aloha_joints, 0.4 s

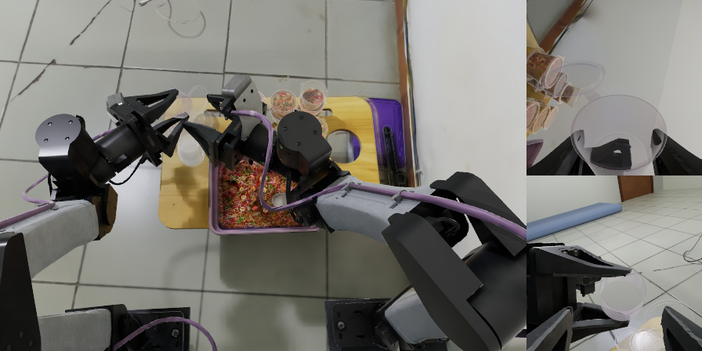R joints 34 99 35 60 -23 11, 335 77 192, 54 84 -7, 81 -54 -22, 59. L joints 3 90 24 53 49 -104, 360 123 170, 68 -72 -14, 38 18 91, 45. Camera 60 1 727, 30 -3 -95, -4 -100 2
[0.057, 1.564, 0.419, 0.926, 0.862, -1.817, 0.50, 0.597, 1.731, 0.605, 1.043, -0.401, 0.187, 0.66]

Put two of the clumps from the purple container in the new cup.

[0.072, 1.576, 0.386, 0.995, 0.907, -1.666, 0.48, 0.493, 1.472, 0.699, 0.317, -0.641, -0.184, 0.67]
